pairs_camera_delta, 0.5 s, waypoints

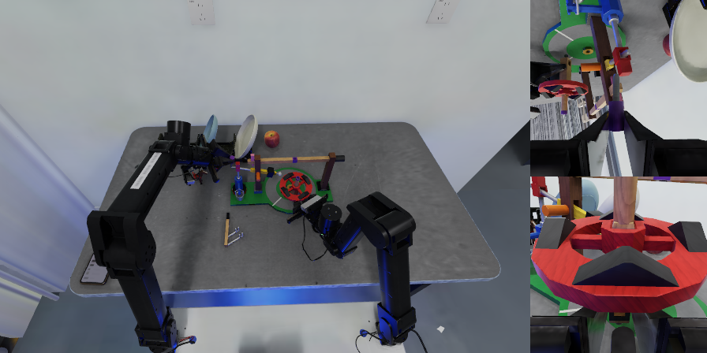R 106 65 938, -54 -58 61, 84 -47 29, 20. L -111 -55 826, 72 4 69, -35 -84 41, 14. Camera 832, 1 -63 -78

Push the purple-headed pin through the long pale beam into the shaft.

R: position x=+0 y=+0 z=+0 grip=-20 | L: position x=+9 y=-30 z=+2 rotation rx=-6.7 ry=+0.2 rz=-13.3 grip=-14
